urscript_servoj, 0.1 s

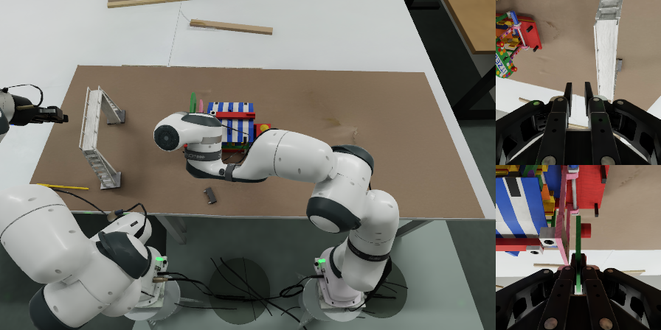R joints 59 19 0 -94 -50 125 -94, 466 189 235, 71 0 -70, 0 100 0, 7. L joints 38 -45 2 -129 -28 95 -141, 331 533 401, 45 -25 -86, 2 96 -28, 17. Camera -189 -7 1126, 46 -1 -89, 0 -100 2
servoj([1.0359, 0.3249, 0.0005, -1.6407, -0.8642, 2.1812, -1.6479]) # right
rq_move(235) # right
servoj([0.6711, -0.7835, 0.0330, -2.2540, -0.4891, 1.6601, -2.4662]) # left
rq_move(204) # left

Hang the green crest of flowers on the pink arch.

servoj([1.0331, 0.2899, -0.0005, -1.6896, -0.8700, 2.1965, -1.6368]) # right
rq_move(255) # right
rq_move(205) # left
